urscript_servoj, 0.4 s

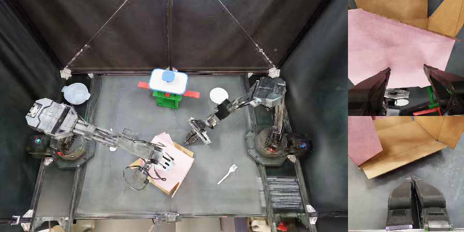R joints -27 22 49 110 58 -162, 15 -69 13, -50 75 -43, 83 55 0, 0. L joints -17 13 0 11 76 103, -90 45 152, 15 -10 -98, 56 83 0, 58. Camera -308 4 1033, 42 -2 -91, -2 -100 1
servoj([-0.4741, 0.3863, 0.8584, 1.9174, 1.0120, -2.8301]) # right
rq_move(255) # right
servoj([-0.3004, 0.2238, -0.0045, 0.1910, 1.3197, 1.8034]) # left
rq_move(53) # left

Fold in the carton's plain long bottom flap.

servoj([-0.3834, 0.3887, 0.8451, 2.0043, 0.9827, -2.8318]) # right
servoj([-0.2943, 0.2312, 0.0079, 0.1909, 1.3211, 1.7966]) # left
